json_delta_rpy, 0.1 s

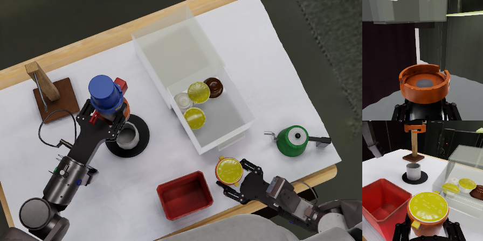R 217 -159 85, 78 56 -28, 59 -81 1, 52. L 428 27 232, 65 -76 0, 76 65 0, 48. Camera 97 9 1214, 24 -10 -97, -39 -92 0

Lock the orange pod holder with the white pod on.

{"right": {"position": {"x": 1.0, "y": 2.6, "z": 5.5}, "rotation": {"roll": 0.3, "pitch": 0.0, "yaw": 0.1}, "grip": 0.53}, "left": {"position": {"x": 0.2, "y": 0.5, "z": 0.2}, "grip": 0.48}}
